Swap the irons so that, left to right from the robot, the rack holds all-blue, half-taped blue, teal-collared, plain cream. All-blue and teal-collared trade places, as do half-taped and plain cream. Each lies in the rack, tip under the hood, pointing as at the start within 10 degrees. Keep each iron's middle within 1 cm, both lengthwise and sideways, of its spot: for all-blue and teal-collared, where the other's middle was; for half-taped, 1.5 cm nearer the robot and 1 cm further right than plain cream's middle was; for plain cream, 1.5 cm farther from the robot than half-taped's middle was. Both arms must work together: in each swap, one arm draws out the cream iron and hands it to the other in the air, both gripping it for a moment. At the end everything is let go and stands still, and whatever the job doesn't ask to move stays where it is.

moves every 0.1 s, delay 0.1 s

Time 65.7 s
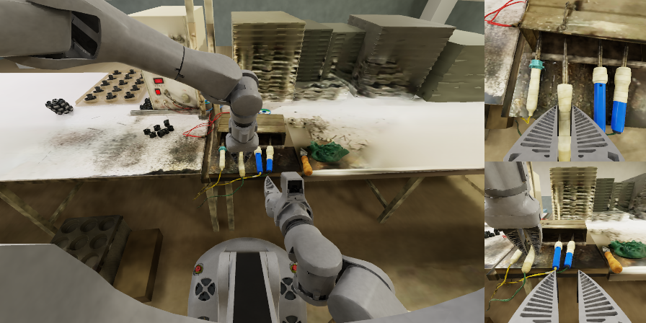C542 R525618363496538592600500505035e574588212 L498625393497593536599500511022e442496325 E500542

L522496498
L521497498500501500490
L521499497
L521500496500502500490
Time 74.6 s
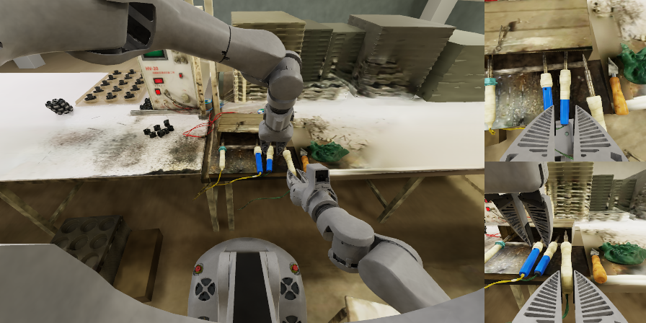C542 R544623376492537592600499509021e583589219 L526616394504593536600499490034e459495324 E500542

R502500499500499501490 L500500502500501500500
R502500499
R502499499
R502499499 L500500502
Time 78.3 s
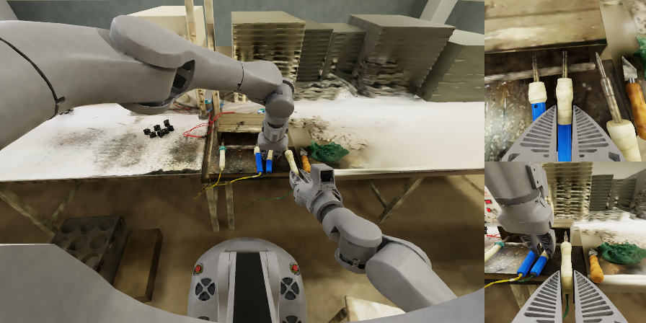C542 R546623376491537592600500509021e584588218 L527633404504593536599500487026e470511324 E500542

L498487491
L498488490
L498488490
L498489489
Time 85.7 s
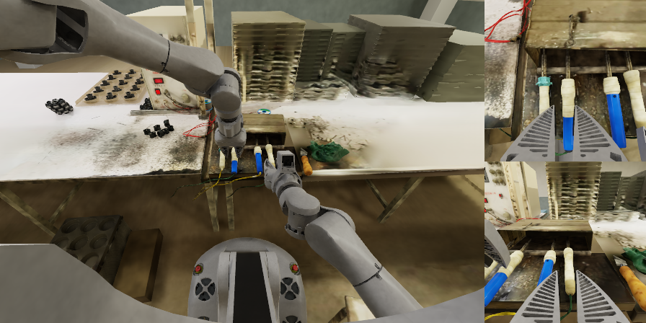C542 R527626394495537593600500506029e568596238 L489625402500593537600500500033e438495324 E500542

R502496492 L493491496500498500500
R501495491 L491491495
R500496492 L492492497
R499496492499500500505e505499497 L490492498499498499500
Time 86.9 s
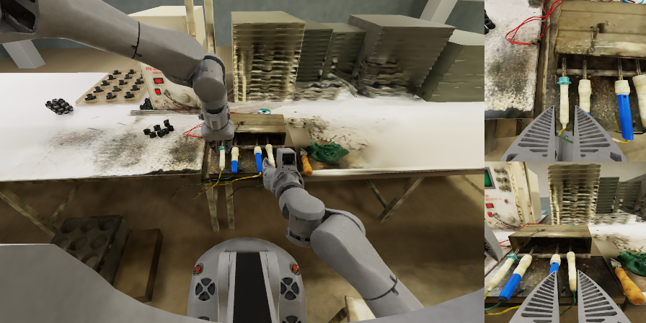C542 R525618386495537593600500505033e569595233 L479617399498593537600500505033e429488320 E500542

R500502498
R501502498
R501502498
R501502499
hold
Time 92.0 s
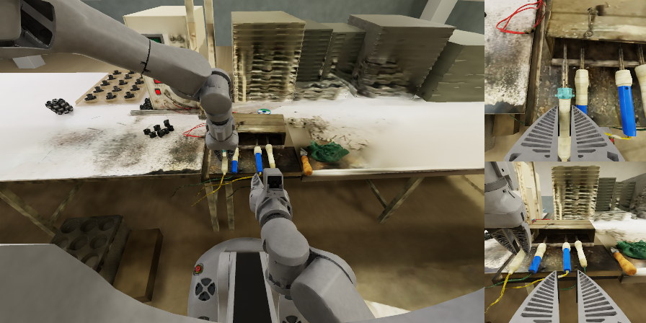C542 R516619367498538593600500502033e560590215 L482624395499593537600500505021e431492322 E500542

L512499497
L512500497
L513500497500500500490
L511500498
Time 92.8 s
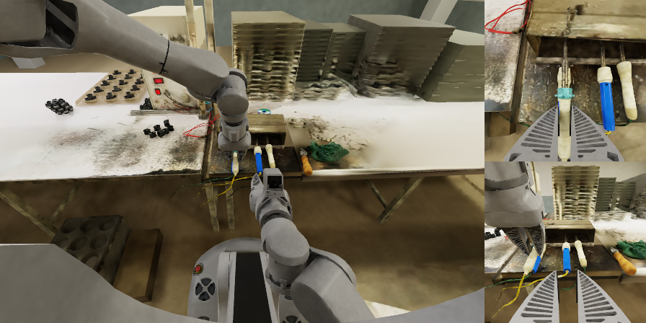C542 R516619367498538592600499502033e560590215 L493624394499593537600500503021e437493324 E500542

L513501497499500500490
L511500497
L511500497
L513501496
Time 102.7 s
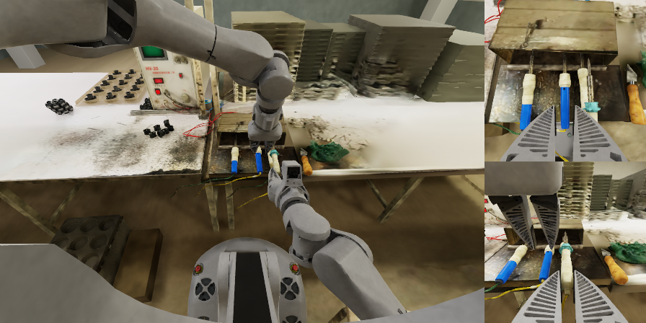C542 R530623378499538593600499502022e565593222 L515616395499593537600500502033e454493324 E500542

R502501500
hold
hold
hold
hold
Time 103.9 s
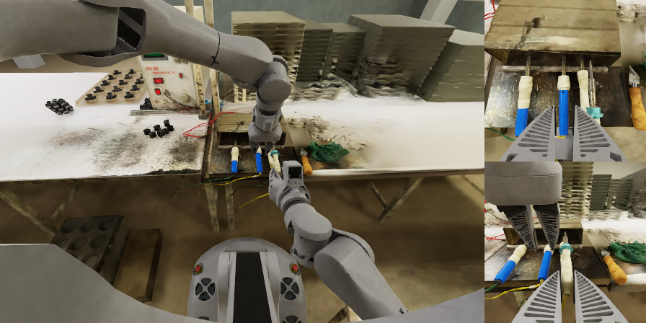C542 R530623378499538592600499502022e565593222 L516619399500593536600499502033e457496325 E500542

L498515511
L498515511
L498515511
L498516509e504519502
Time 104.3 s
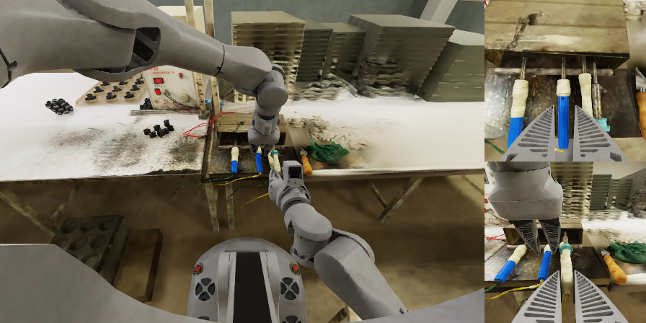C542 R530623378499538592600499502022e565593222 L516625403500593537600499502033e460502325 E500542

L498517508e504519502
L496517503
L498512501
L498508501
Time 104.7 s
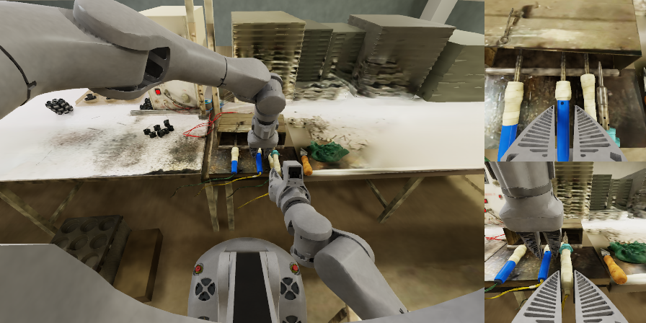C542 R530623378499538592600499502022e565593222 L516631405500593536600499502033e462507326 E500542

L498506502
L498504502
L498503502
L498502502500500500468
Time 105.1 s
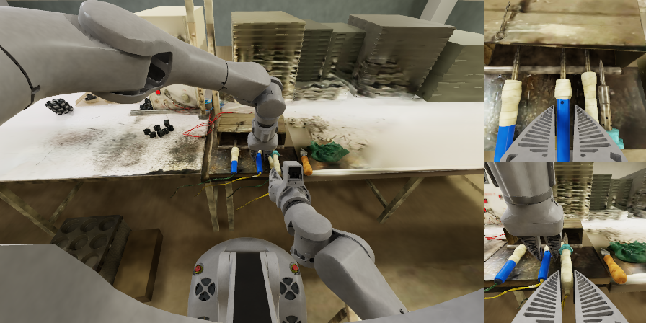C542 R530623378499538592600500502022e565593222 L516633405500593536600499502033e462509326 E500542

L498501502500500500468
L498501501500500501479
L498501501500500501479
L498501501500500500479
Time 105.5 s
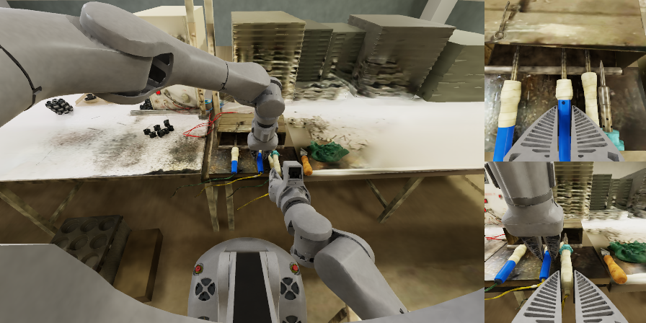C542 R530623378499538592600500502022e565593222 L516633405500593536600499502022e462509326 E500542

L498496496
L498491492
L499488491
L500487491
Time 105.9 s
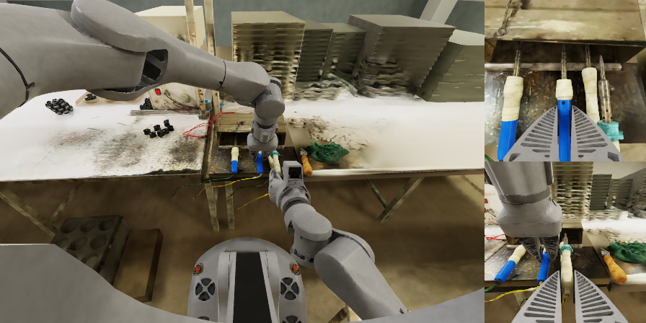C542 R530623378499538592600500502022e565593222 L515632402500593536600500501022e460507326 E500542

L500488490
L500488489
L500488489
L500488490
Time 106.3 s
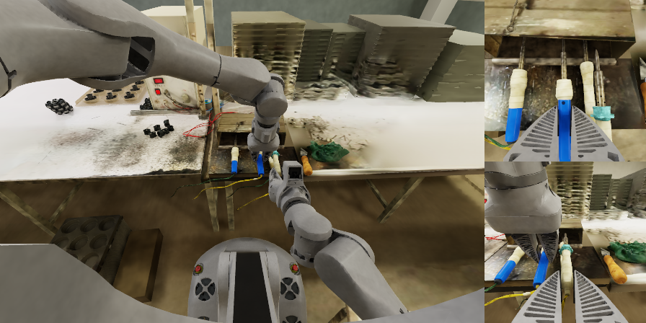C542 R530623378499538592600500502022e565593222 L516628397500593536600500501022e456503326 E500542

L500488490
L500488489
L500492494
L500496500
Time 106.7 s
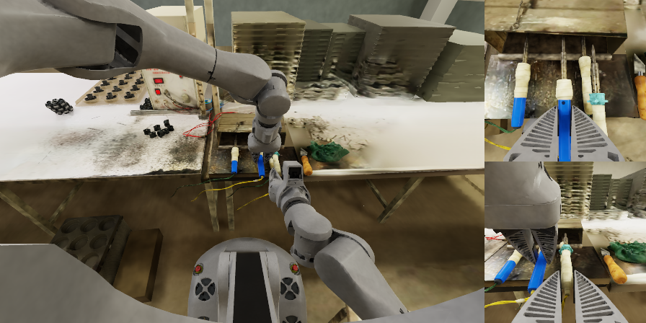C542 R530623378499538592600500502022e565593222 L516625392500593536600499501022e453500326 E500542

L500497502
L500497502
L500497502
L500498502
L500499502
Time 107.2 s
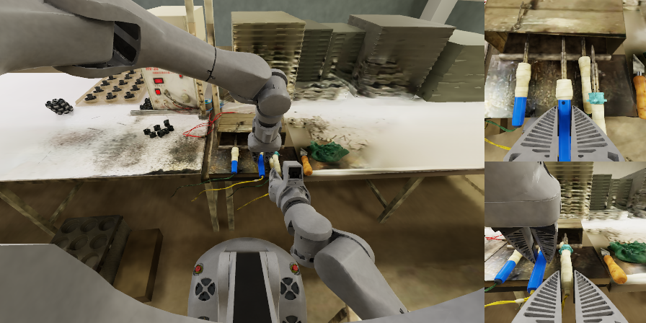C542 R530623378499538592600500502022e565593222 L516624392500593536600499502022e452499326 E500542

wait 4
R497500501 L494500501
R493500501 L488500502
R491502501 L487500502
R492503501 L486500502
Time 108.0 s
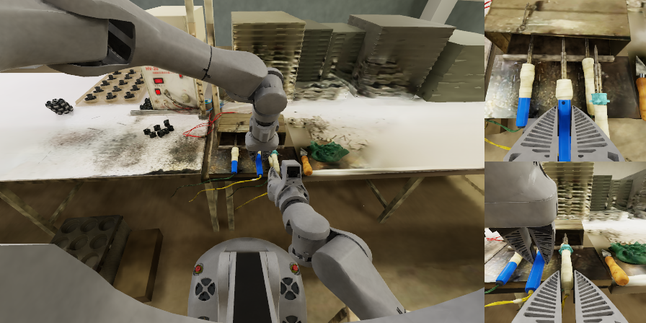C542 R529622379499538593600500502022e565593222 L513624393500593536600499503022e450499326 E500542

R491502501499499500490 L485501503
R491502501 L486501503e496493499
R491504501 L487501502e496492498
R490505500 L488498502
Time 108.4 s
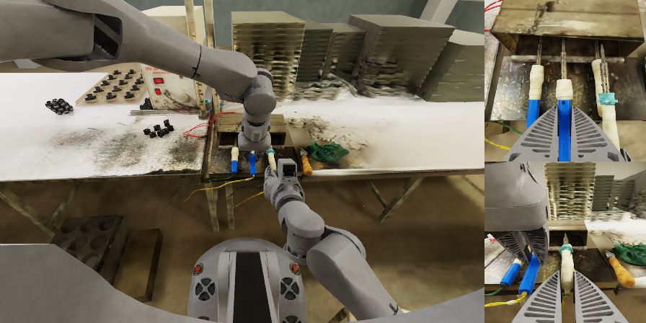C542 R526622380498538593600500502022e563593224 L507624394500593536600499503022e447497325 E500542

R492504500 L487500501
R492504500 L486501501
R491504501 L486501501
R491504501 L487501501
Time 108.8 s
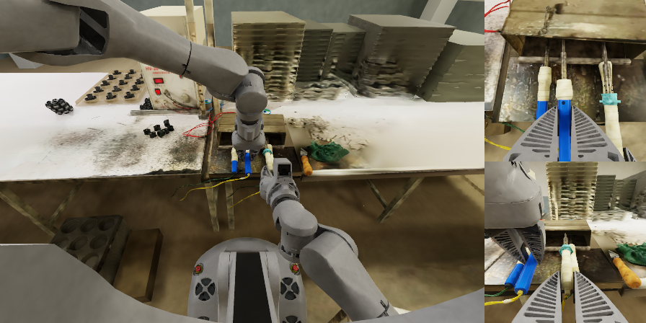C542 R523622381498538593600500502022e562594225 L503624394500593536600499503022e444495325 E500542

R492504501499499500490 L486501502
R491504501 L485501502
R491505501 L487501501
R492505502 L487501501
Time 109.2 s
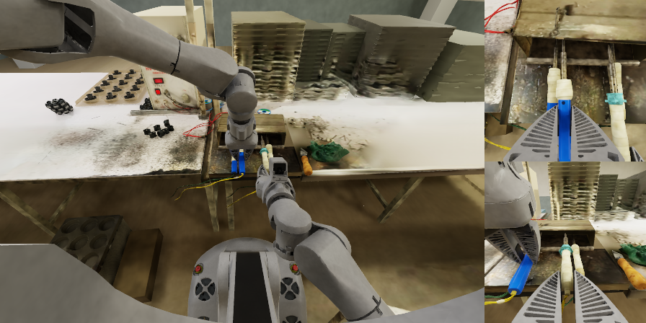C542 R520622382497538593600500503022e560594227 L497624395500593536600499503022e440494324 E500542

R492505504 L485501502
R493504504 L486501502e496495498
R494504505 L487501501e496495498
R495505505 L488499501
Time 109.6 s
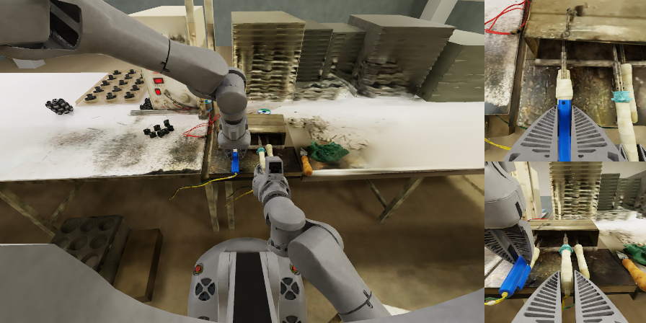C542 R518623384497538593600500503022e558595229 L492624396500593536600499503022e437493324 E500542

R496505505 L487501500
R496505505 L486501501
R496505506 L485501501
R496504506 L487501501
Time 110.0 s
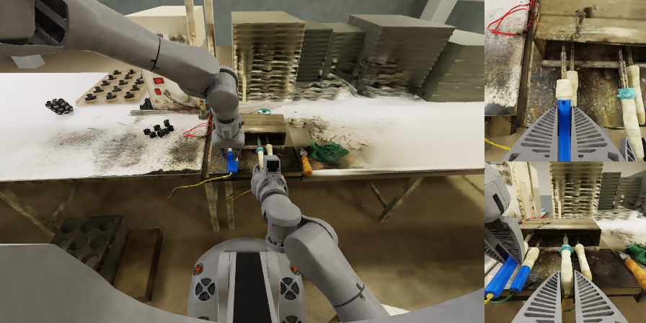C542 R517625386498538592600500503022e557595231 L487624396500593536600499503022e434492323 E500542

R497503507 L487502502500500501490
R497504508 L486503503
R498504507 L487502504
R499504507e503501507 L490503508
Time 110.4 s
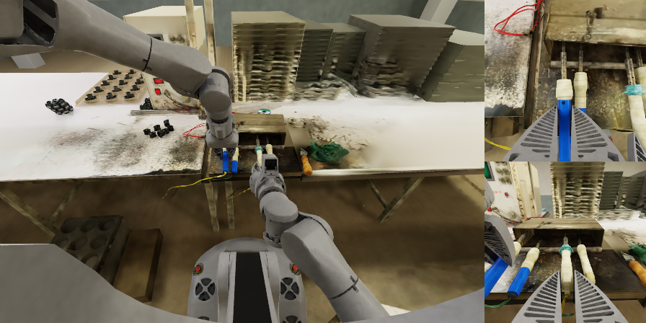C542 R516626389497538592600499503022e556596234 L482624397499593536600499504022e432492322 E500542

R500505508e503501508 L491505511
R500504507 L492507509
R499505506 L495509508
R498505507 L498510510
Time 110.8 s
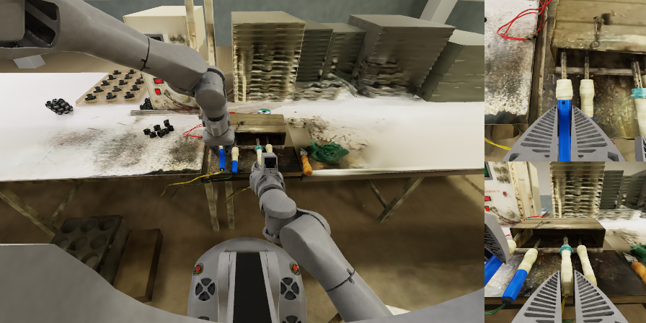C542 R516627392497538592600499503022e556596237 L479625402499593537600499504022e432493323 E500542

R498505506 L499510509
R499506506 L499511507
R500507506 L500513507
R500506506 L500512506
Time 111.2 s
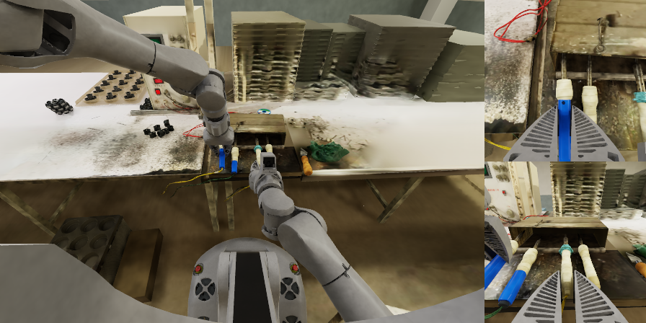C542 R516629394497538592600499503022e556596239 L478628406499593537600499504022e435496324 E500542

R500506503 L500510502
R500506501 L500508500
R500507500 L500508498
R500507500 L499508498e496508501
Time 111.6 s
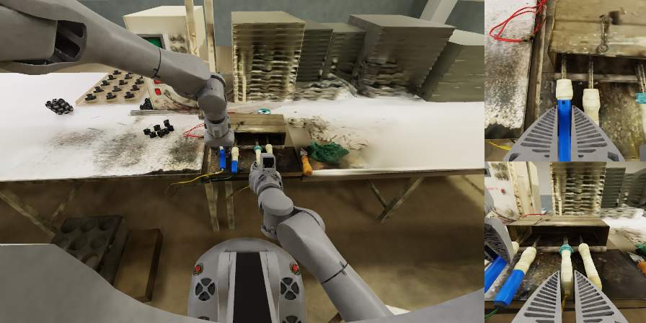C542 R516630395497538592600500503022e556596240 L479631407499593536600499504022e437498325 E500542

R500505500 L499506499e496506501
R500503500 L497506497
R499502500500499500514 L497504498500501501514
R499501500500499500510 L498503498500501501508
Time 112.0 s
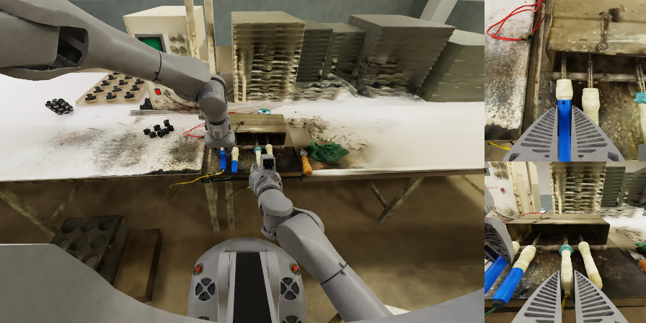C542 R516631395497538592600500503022e556596240 L479632408500593537600499504022e436500325 E500542

R501501500500500500509 L498503498500501501507
L498503499
L498502499
hold
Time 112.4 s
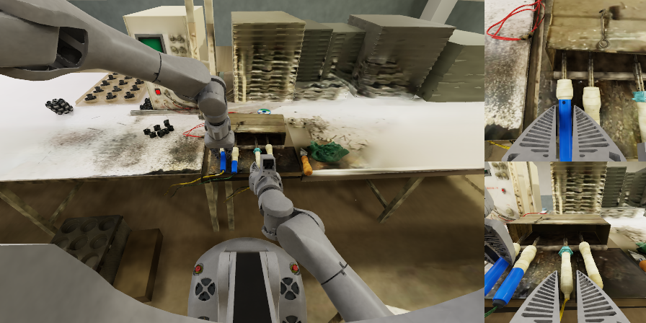C542 R516631396497538592600500504030e556596240 L479632407499593537600500503028e436500325 E500542

R500497496 L500495498
R501493492 L500489497
R500495490 L500487498
R500497489 L501486497
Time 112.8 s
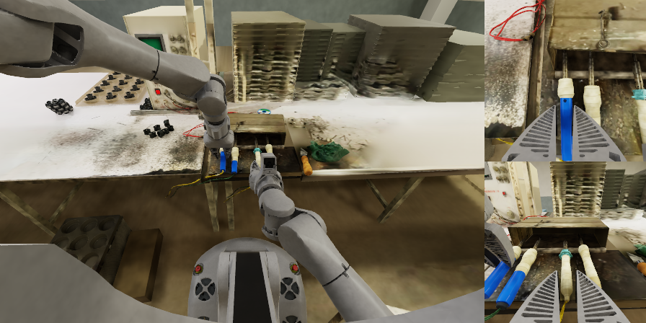C542 R516629395497537593600500504030e556596239 L478630406499593537600501502028e435499325 E500542

R500495489 L502485495
R499496490 L502485496
R499496489499500499511 L502486496500499499514
R498495488499499499511 L502486494500499499514
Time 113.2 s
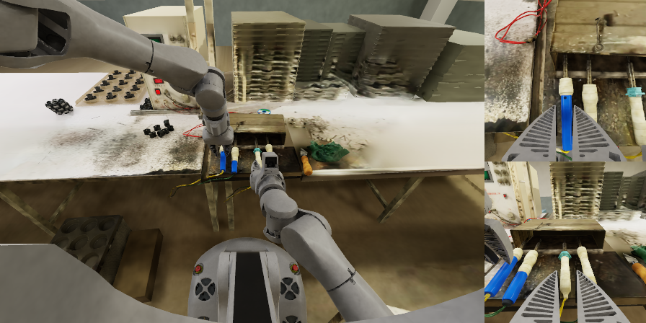C542 R516626392497537593600500503032e557596236 L478626404499593537600501502031e433495323 E500542

R497496489499499499506 L502487494500499499508
R498496489499500499516 L502487493500500499516
R498495488499500500516 L502487491500500499516
R498495489499499500509 L502489492500499499509
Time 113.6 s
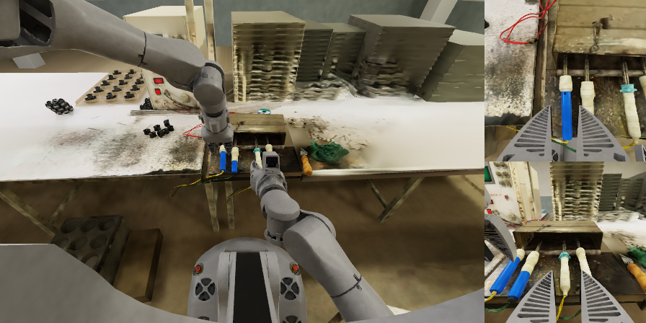C542 R517622388497537593600500503049e558596234 L478621401499593536600500502051e430492322 E500542

R498496489499499499517 L502488493500499499516
R499495488499499499516 L502487492500500499515
R498496489499499500510 L502488492500500500509
R498500493 L502493496e501491497
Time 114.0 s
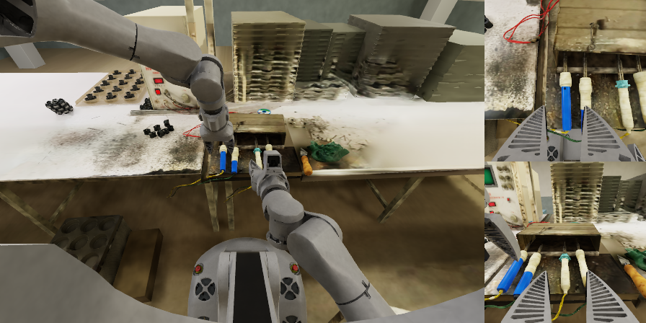C542 R517619385497537593600500504068e558595231 L478618398499593536600500502068e428489320 E500542

R498503496 L502496499
R498503497 L502497501
R498503497 L503499500
R498502497 L502499499
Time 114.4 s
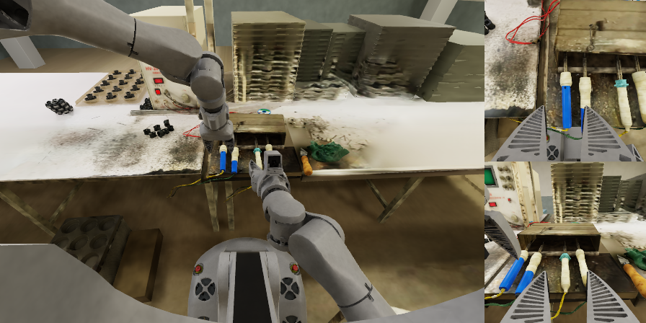C542 R517619384496538592600500504069e558595231 L478616397499593537600501502069e428487320 E500542

R498502498
hold
hold
hold
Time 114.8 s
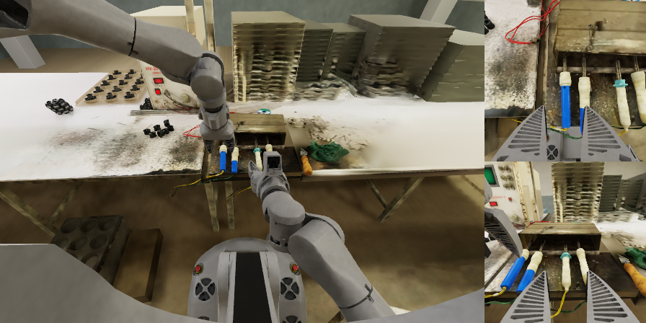C542 R516619384496538592600500504069e558595230 L479616397499593536600500503069e428487320 E500542

hold
hold
hold
hold
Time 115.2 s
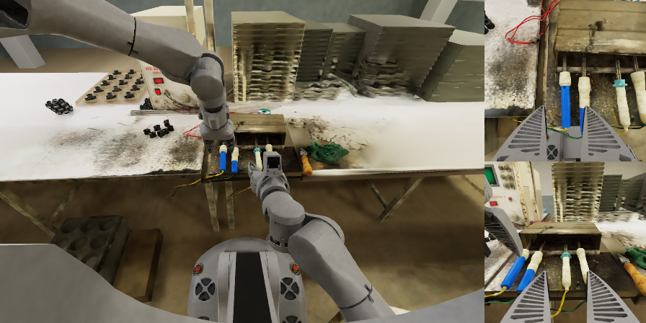C542 R516619384496538592600500504069e558595230 L479616397499593536600500503069e428487320 E500542

hold
hold
hold
hold
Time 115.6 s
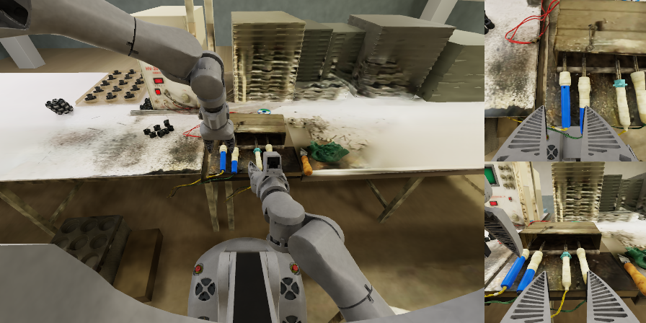C542 R516619383496538592600500504069e558595230 L479616397499593536600500503069e428487320 E500542

hold
hold
hold
hold
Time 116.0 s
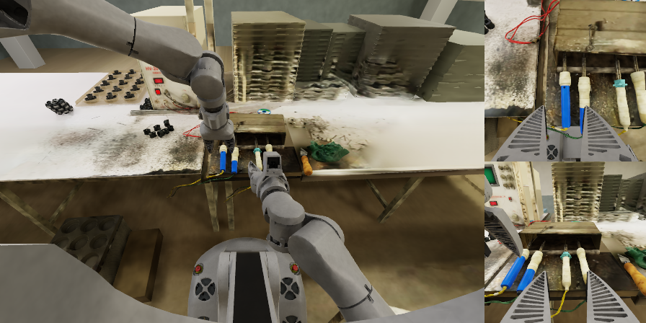C542 R516619383496538592600500504069e558595230 L479616397499593536600500503069e428487320 E500542

done
